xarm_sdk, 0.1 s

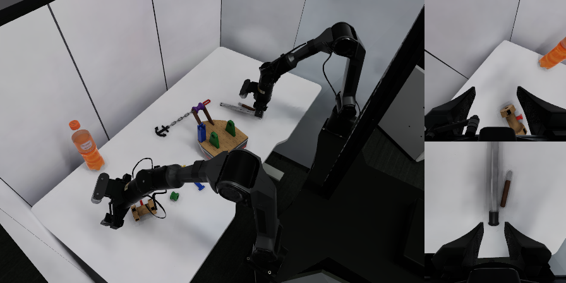R 296 -215 64, 10 -17 -98, 21 -96 18, 40. L 434 478 142, 57 38 -72, 55 -84 -1, 86. Camera -38 620 937, 36 -51 -78, -82 -57 0
right.set_servo_cartesian([296.0, -215.4, 64.5, 169.3, -3.7, 12.9])
right.set_gripper_position(340)
left.set_servo_cartesian([433.7, 477.5, 141.8, -179.3, -43.6, 32.6])
left.set_gripper_position(739)

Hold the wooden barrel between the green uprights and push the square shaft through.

right.set_servo_cartesian([295.7, -215.9, 63.4, 170.0, -4.5, 11.4])
right.set_gripper_position(341)
left.set_servo_cartesian([409.8, 419.6, 115.2, -184.8, -30.7, 51.8])
left.set_gripper_position(751)
